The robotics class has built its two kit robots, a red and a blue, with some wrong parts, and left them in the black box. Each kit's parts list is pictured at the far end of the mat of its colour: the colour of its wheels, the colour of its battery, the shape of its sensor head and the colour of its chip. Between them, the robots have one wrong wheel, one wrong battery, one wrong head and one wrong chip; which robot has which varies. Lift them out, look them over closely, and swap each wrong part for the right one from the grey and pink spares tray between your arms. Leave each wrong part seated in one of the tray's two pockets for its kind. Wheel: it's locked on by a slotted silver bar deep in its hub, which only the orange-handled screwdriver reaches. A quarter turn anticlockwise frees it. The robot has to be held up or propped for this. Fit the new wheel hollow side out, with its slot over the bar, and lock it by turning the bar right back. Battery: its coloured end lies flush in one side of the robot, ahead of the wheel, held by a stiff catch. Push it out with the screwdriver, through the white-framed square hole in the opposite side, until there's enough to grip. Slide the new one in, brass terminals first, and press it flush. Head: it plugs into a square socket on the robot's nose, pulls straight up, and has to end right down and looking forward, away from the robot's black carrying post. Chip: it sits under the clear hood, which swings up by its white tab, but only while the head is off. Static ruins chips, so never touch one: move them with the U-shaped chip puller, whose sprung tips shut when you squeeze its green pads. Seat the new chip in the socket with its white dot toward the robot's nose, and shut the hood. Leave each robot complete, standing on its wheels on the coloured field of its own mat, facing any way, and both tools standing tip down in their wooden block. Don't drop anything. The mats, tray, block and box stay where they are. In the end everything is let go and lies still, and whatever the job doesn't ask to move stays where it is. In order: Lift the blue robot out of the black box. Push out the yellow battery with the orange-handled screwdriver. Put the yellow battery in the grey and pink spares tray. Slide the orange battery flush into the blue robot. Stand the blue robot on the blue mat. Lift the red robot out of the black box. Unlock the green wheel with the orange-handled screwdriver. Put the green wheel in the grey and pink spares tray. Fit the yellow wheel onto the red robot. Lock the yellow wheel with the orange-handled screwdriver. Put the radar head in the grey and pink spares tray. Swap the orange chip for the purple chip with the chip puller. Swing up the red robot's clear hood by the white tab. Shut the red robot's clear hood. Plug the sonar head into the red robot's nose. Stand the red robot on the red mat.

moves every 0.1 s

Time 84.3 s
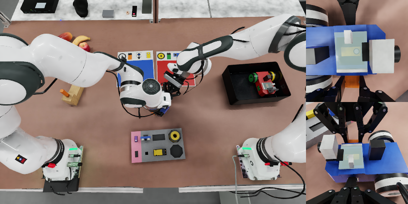C569 R523727339454570446424501565001e625597328 L505728319501600503575501434028e416583304

R499500498 L505499506
R499500498 L505499506
R499500498 L504499506
R499500498 L503499505
R499500498 L502499503
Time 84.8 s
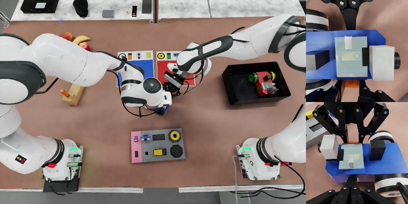C569 R523727339454570446424501565001e625597328 L506729321502600503575501434028e417584305

hold
hold
hold
hold
L499499499500500500514
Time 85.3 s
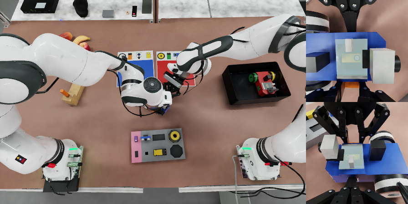C569 R523727339454570446424501565001e624597328 L507729321502600503575501434028e417584305

L499499499500500500510
L499499499500500500510
hold
hold
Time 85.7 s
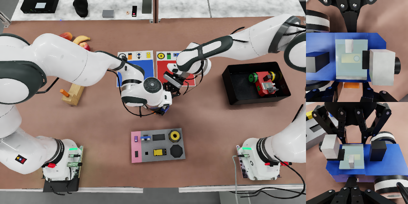C569 R523727339455570445424501565001e624597328 L506729321501600503575501434038e417584305

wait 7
L496499495
L491499489
L486499484501500498500
L481499479
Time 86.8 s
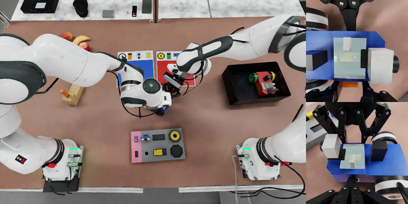C569 R523727338455570445424501565001e624597328 L506729319503600502575499433038e417583304

R500500503 L480501480508499493500
R499500504 L481503484514497489500
R500500504 L483503487515496488500
R500500504 L485502486513496490500
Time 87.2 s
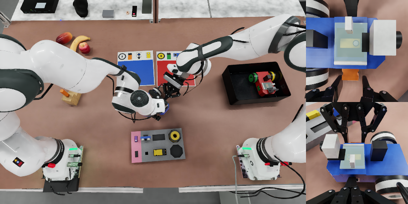C569 R523727338455570445424501565001e624597328 L503731316513598513575499434038e418581299

R500500504 L489498490509497494500
R500500504 L492496495506498496500
R500499503 L493495498503498498500
R500499503 L492497499
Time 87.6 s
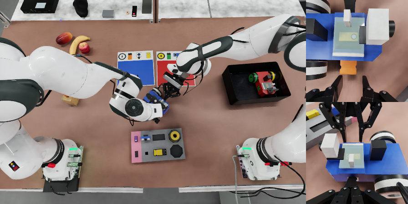C569 R523727338455570445424501565001e624597328 L503731314517597519576499435038e419579294

R500499502 L491498499
R500499502 L491499498
L492499497
L495498498
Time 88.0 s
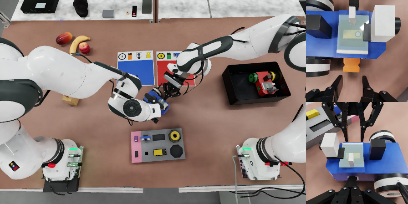C569 R523727338454570446424501565001e625597328 L501731314517597519577499436038e419579294

L498498499
hold
hold
hold
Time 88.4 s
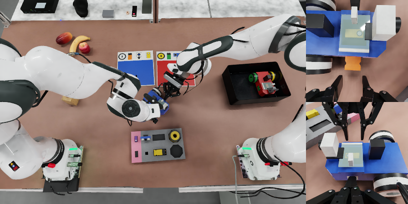C569 R523727339454571446424501565001e625597328 L500730314517597520577499436038e418578293

hold
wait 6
L501502500500500500461
L501502500500500500461
L501501500500500500462
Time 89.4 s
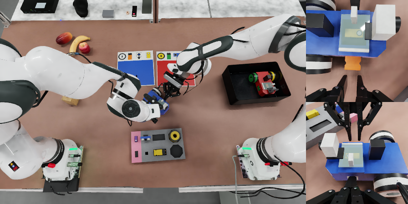C569 R523727339454570446424501565001e625597328 L500730314517597520577499436013e418578293

L501501500500501500479
L501501500500501500494
hold
hold
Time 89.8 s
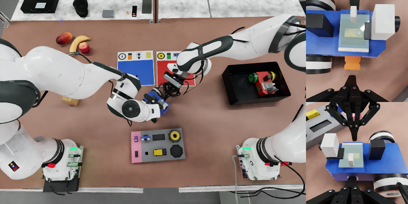C569 R523727339454570446424501565001e625597328 L500730314517597520577500436000e418578293

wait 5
L502501502
L504501504
L505501505
L505502507499501500500
L504502507499502501500
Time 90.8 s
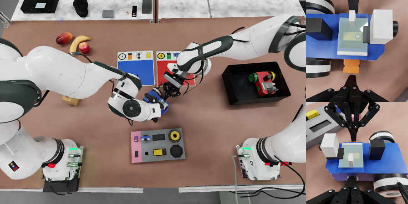C569 R523727339454570446424501565001e625597328 L502730315518596520577499436000e419578294

L504502508
L504502507
L504502506499501501500
L505501507
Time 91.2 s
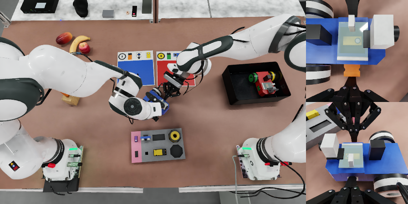C569 R523727339454570446424501565001e625597328 L503731317518596520575500434000e419579295

L507500508
L508499510
L508499511
L508499511
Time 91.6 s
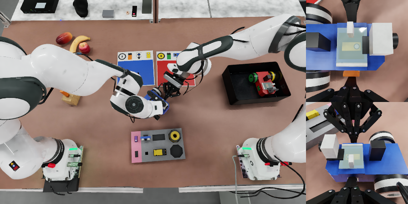C569 R523727339454570445424501565001e625597328 L505731319519596520575499434000e420580296

L508499511
L506499508
L504499505
L502499502
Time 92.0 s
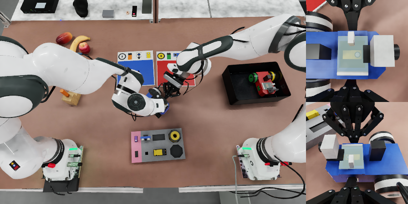C569 R523727339454570445424501565001e625597328 L507730321519596520575499434000e420581297

hold
hold
hold
hold
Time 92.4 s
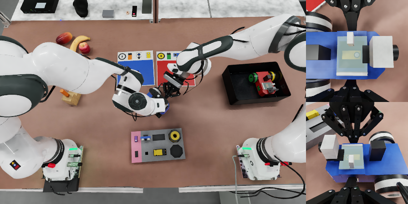C569 R523727339454570445424501565001e625597328 L507730321518597519575500434000e420581297

hold
hold
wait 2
R504494505 L496495495
R508488510 L492489491
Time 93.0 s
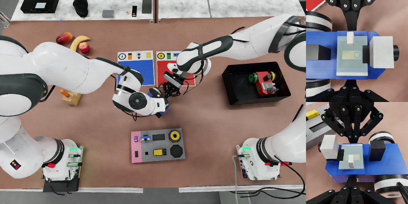C569 R522727339454570446424501565001e625597328 L507730321517597519575499434000e419581298

R514480515 L487481485
R520474520 L480474482
R535469524502504495540 L476461484501508504540
R548466526504507490540 L473450487503516506540
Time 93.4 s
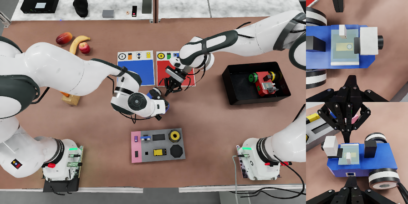C569 R524722344453570445425501566001e627595327 L507727316517597516574498433001e417579296

R567465526506513483540 L477444497504526510540
R559474514506510484529 L479453504505524509527
R572474512507512480516 L483455509506530512515
R555483503506508484500 L487468507505523509500
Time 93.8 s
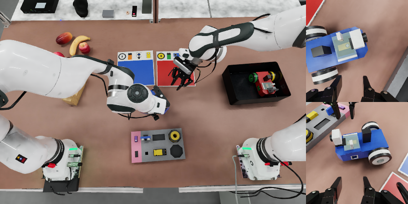C569 R539712353457578455435508576042e631584317 L503712315511599513551506414041e408571289

R568481508507512480500 L492465509504531512500
R580478514508515477500 L497458514504538514500
R594474521510520474500 L501454521504546516500
R602468523512522473500 L505451527504549517500
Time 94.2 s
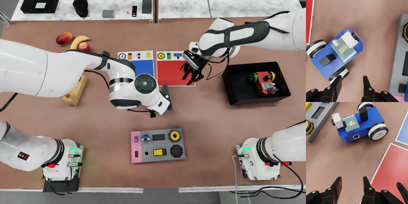C569 R557706360466588466452515586042e633575305 L503702319502599512510512401042e406569286

R605465522513524473500 L509466536502550517500
R604465520514524473500 L512481542499550518500
R601466519514524475500 L515504541497545516500
R597468518514524477500 L517523538495541515500
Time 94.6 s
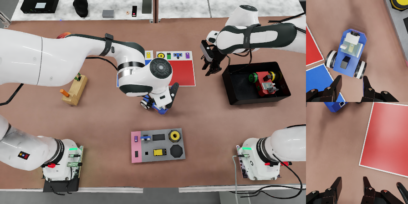C569 R583696370482597484479512597042e635567289 L504693328490599513458508409042e407572291

R586473515513522480500 L515538531495532511500
R576477513512519482500 L512543525496525509500
R559483508510514486500 L508539518499515506500
R545488506508510489500 L504530514502508504500
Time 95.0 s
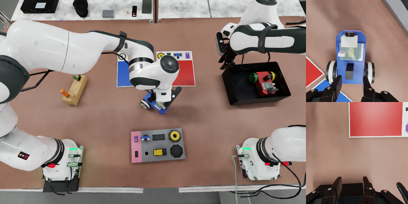C569 R601689375494600495500505600042e637564279 L507705334486599508438497422042e413581304

R531494502506505493500 L502516512504504502500
R522498500505502494500 L502505511506502501500
R518500499504500495500 L502499511506502501500
R516500498503500496500 L502497511507502500500
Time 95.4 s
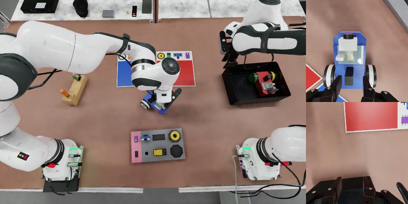C569 R604688375497600497504503600042e637564277 L507708333485599507436496423042e414583306

R515500498503499496500 L501498511506501501500
R515499499503499496500 L500498511506501501500
R513499499503500497500 L499498509505500500500
R509499498502500498500 L499498506504500500500
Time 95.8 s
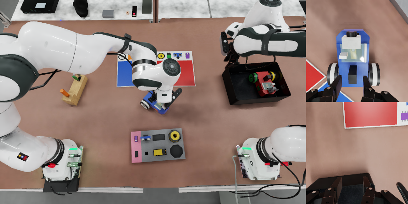C569 R607688375499600499503501600042e637563276 L508708336485598511435498424042e415583306

R505499498 L499498503503499500500
L499498502
L499498500
R498500501 L499498500
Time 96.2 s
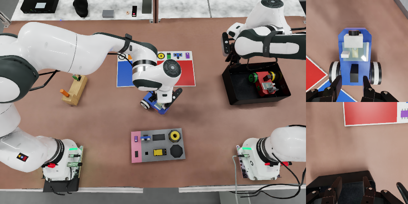C569 R609688375500600500503500600042e636563274 L508708336484598513435500424042e415583305

R498501502
R498501502 L498501499
R498501502 L498502499
R498501501 L498502498
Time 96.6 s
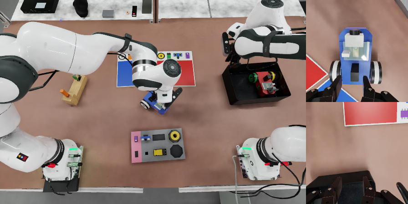C569 R609688375500600500503500600042e636563274 L508708337484598513436500424042e415583305

R498501501 L498501498
R498501502
R498501502
R499501502
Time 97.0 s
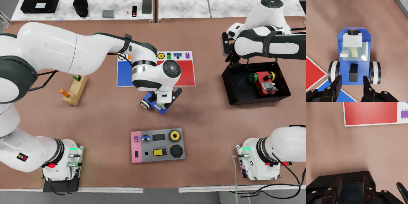C569 R608688375500600500503500600042e636563274 L507708336484598513435500424042e415583305

R499501502
R499501502
R499501502
R499501502
R499501502
R508502501500506500500 L499507501
R518504500500511500500 L498513501
R540508498500523500500 L497522502
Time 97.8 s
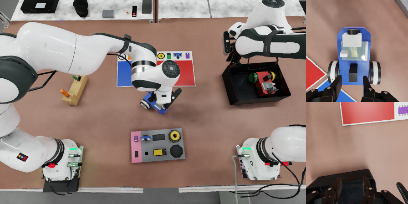C569 R611688375500600500511500599042e637563274 L507709336484598513436500423042e415583305

R559512495500533500500 L497528503
R578517491500543500500 L498532503
R588518488500549500500 L501534502
R592517486501552500500 L503530501
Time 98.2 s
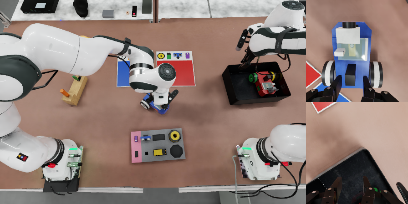C569 R630692376500600499546501589042e639563275 L504714338485598514436501423042e415584306

R592516485501553500500 L505525500
R589515485501553500500 L506518500
R587515485501553500500 L507512500
R578516487501548500500 L508508500
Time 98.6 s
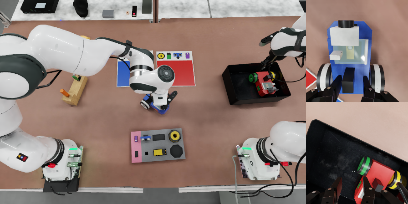C569 R662696373500600500589500545042e643563276 L503719338485598513436500423042e416586308

R569517489500543500500 L508507500
R551521491500533500500 L507506500
R538523494500525500500 L506506501
R520524498500514500500 L504504502
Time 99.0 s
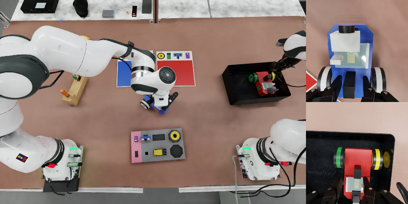C569 R679702370500600500599499511042e648564280 L505721337485598513435500424042e417587309

R509525499499507500500 L502502502
R503518500499503500500
R501511500 L499498500
R501504500 L498497500
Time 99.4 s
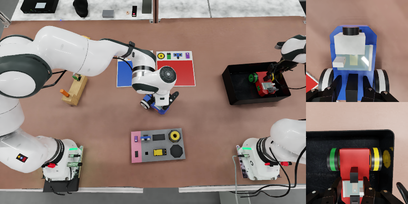C569 R680707370500600500600500507042e650565284 L506722338485598512436500423042e418588310

L498497499
L497497499
L498498499
L498497499
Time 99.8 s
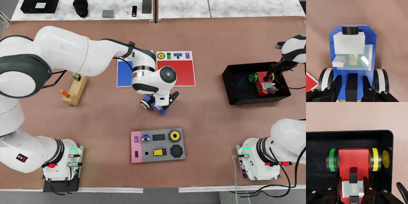C569 R680707370500600500600500507042e650565285 L506722338485598513436500423042e418588310

L499497499
L499497500
R498500500 L499497500
R498500500 L499498500
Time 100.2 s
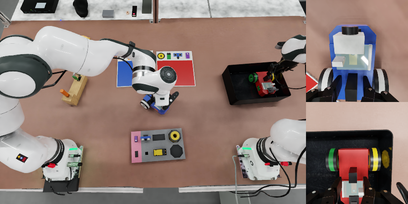C569 R680707370501600500600500507042e650565285 L506721338484598513436500423042e418588310

L499498500
L499498499
hold
hold
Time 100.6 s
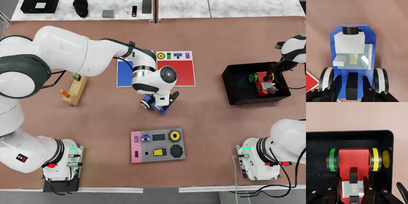C569 R680707370501600500600500507042e650565285 L506721338484598513436500424042e418588309

hold
L498501499
L498501499
R500506499 L498501499500500500460
R501513498 L498501499500500500460
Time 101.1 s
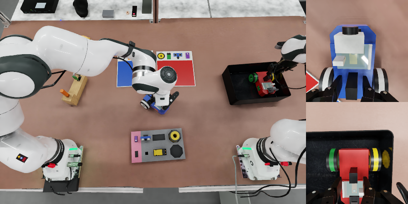C569 R680707370501600500600499507042e650565285 L506721338484598513435500424032e418588309

R501522498 L499501500500500500460
R501530497500501500500 L499500500500500500476
R500534498 L499500500500500500481
R500534498 L499500500500500500481
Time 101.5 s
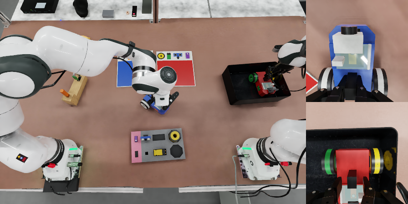C569 R680714370501600500600499506042e653567289 L505721338484598513435500424019e418588309

R499528499 L499500500500500500481
R499522499
R499513500 L500497500
R500506500 L500494500
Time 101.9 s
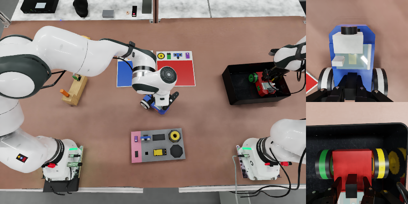C569 R680720369500600499600500506042e655569294 L505721338484598513435500424019e418588309

R500503501 L500486500
L500478500
L499463502
L499450504
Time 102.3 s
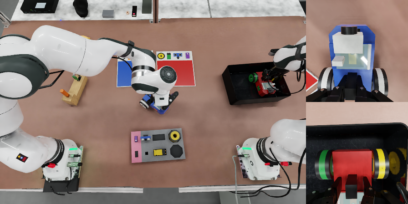C569 R680720370500600499600500506042e655569294 L505720338484598513436500424019e417587309

L491452519500498499490
L483460534500496499490
L473473548500495499490
L467484556499493499490
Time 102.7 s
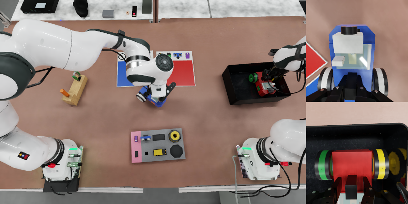C569 R680720370501600500600499506042e655569294 L499710347483598514439501421019e411582307

L465491561498493499490
L467493562498492499490
L471492562498493498490
L476490563499493497490
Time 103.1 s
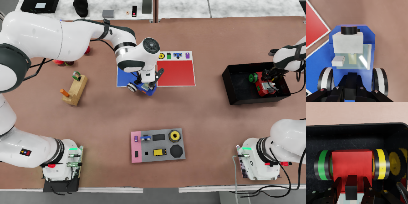C569 R680721370501600500600499506042e655569294 L485711363480597512445499417019e406582310

L480490562499493496490
L482491561499493496490
L488495554498494496490
L493500547498495496490
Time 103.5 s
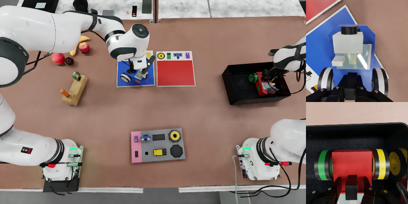C569 R680721370501600500600499506042e655569294 L473709381479597512452500412019e402583313

L500506537498497496490
L504511529498498496490
L509517521498499497490
L512520517499500497490
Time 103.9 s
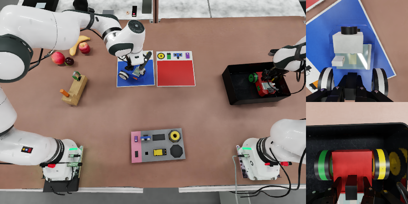C569 R680721370501600500600499506042e655569294 L469713387479597510455499411019e401586316

L514518515
L514515514
L514509515
L513506516
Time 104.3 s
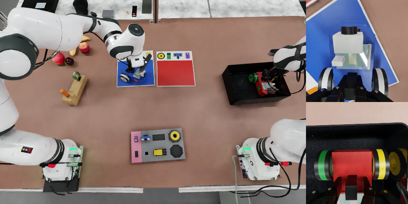C569 R680720370501600500600499506042e655569294 L469720387481598507455497411019e402589320

L513501516
L512500515
L512500515
L512500515
L512500515
L512500515
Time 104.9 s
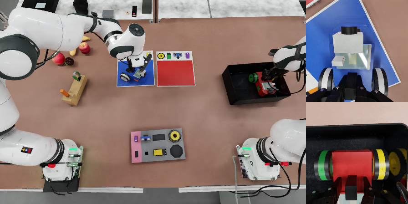C569 R680720370501600500600499506042e655569294 L470720388481598508454498411019e403590320

L511500513
L508500509
L505500505
hold
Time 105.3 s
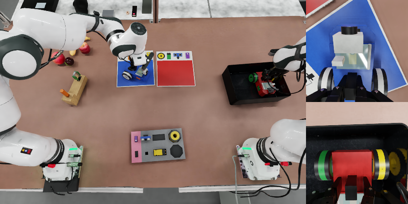C569 R680720370501600500600499506042e655569294 L473720391482598510454500411019e404592321

hold
L497500498
L497500498
L497500498
L497500498
L497500498
L497500498
L497500498
L497500498
R500499499500500500460 L497500498499500500522
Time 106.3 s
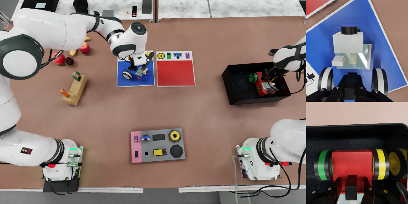C569 R680720370501600500600499506042e655569294 L473720391482598510454500411019e404592321

R500499499500500500460 L497500498499500500523
R500499499500500500460 L497500498499500500522
R500499499500500500474 L498500498499500500514
R500499499500500500481 L498500497
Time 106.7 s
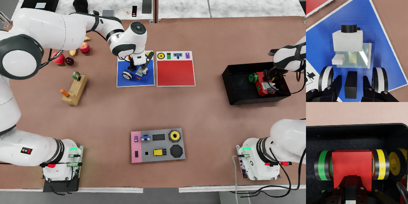C569 R680720370501600500600499506019e655569294 L473720392482598510455500411042e404592321

R500499499500500500481 L499501496
R500499499500500500481 L500501496
L500501496
L500500497
L501500498
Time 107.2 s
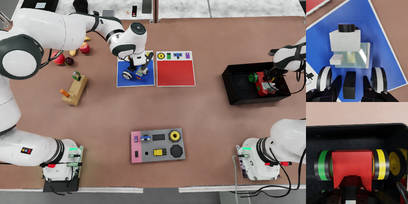C569 R680720370501600500600499506019e655569294 L472720391481598509454500411042e404592321

L501499498
L501499498
L501500498
hold
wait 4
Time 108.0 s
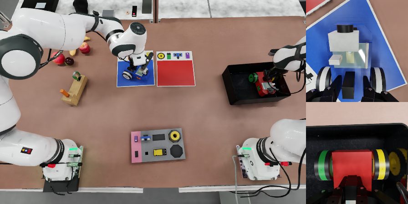C569 R680720370501600500600499506019e655569294 L472720391482598509454500411042e403591321

R500496500 L503492500
R500492500 L504484499
R500482500 L505474499
R500471500 L505467498
